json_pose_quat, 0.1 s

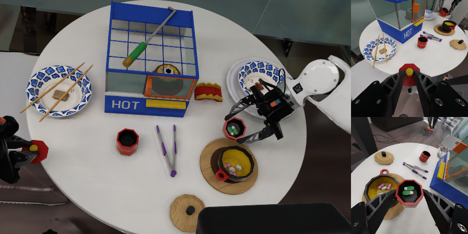R 413 -218 113, -9 69 -72, 88 39 26, 55. L 367 277 125, 41 -56 -72, -81 -59 -1, 16. Camera 5 141 856, 50 -23 -83, -13 -97 19
{"right": {"position": [0.413, -0.218, 0.113], "rotation": [0.230, -0.466, -0.802, -0.295], "gripper": 0.055}, "left": {"position": [0.367, 0.277, 0.125], "rotation": [0.168, 0.826, -0.422, 0.334], "gripper": 0.016}}

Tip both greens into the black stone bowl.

{"right": {"position": [0.413, -0.237, 0.107], "rotation": [0.215, -0.462, -0.808, -0.296], "gripper": 0.015}, "left": {"gripper": 0.000}}
